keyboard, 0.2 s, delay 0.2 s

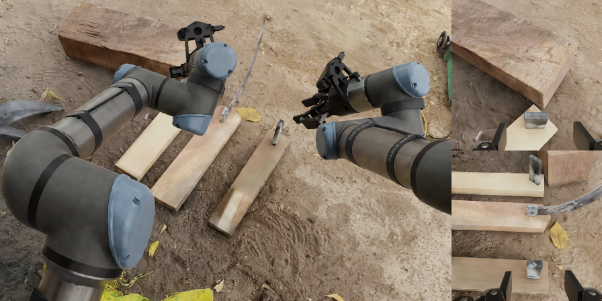R 254 948 731, -55 78 30, 47 -1 88, 56. L -26 957 859, -19 78 60, 95 1 30, 69. Camera 1160, 6 84 54, 100 -7 0

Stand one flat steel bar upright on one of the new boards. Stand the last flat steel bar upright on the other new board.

R> x1 L> x1
